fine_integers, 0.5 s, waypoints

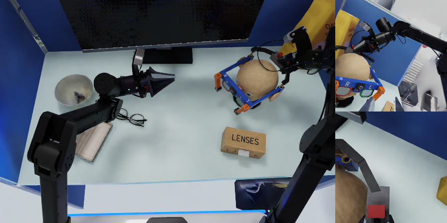R 546 -417 191, 60 36 -71, 50 -86 -1, 22. L 423 -24 261, 5 -98 21, -88 5 47, 22. Camera -4 -5 864, 46 -1 -89, -2 -100 0
54606,-41692,19127,-26313,-7008,-10798,2198,42344,-2370,26129,12456,-6926,9333,2161

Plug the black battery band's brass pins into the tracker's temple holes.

54611,-41740,18120,-26686,-7395,-10724,0,42366,-2358,26157,12453,-6927,9342,2234
